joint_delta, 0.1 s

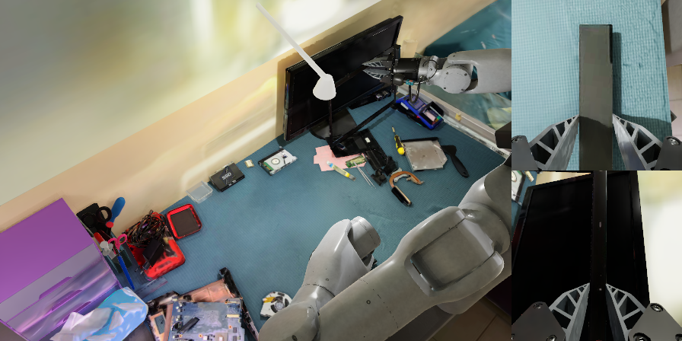R joints 11 -20 -34 -99 5 -5 -12, 575 -212 284, 83 51 -22, 24 3 97, 16. L joints 75 -13 -26 -137 -4 51 -35, 169 173 22, 6 -18 -98, -100 -4 -5, 36. Camera -87 632 1063, 52 -35 -78, -56 -83 0

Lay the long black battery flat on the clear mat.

R500500500500500500500484 L506493506507506497507464
